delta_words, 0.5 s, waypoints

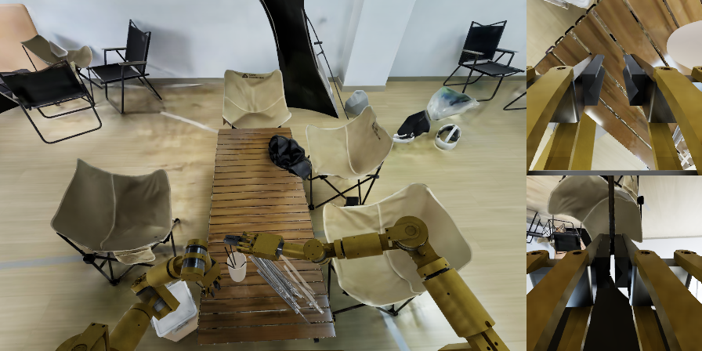R -120 943 572, -87 34 36, -37 2 -93, 3. L -175 1102 435, 3 100 5, 60 -5 80, 20. Camera 1252, 1 71 70, 100 -2 0

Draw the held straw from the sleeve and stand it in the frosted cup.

R right 10 down 72 near 7 tipnear 1 cw 1 close 3 L right 0 tipaway 0 open 1
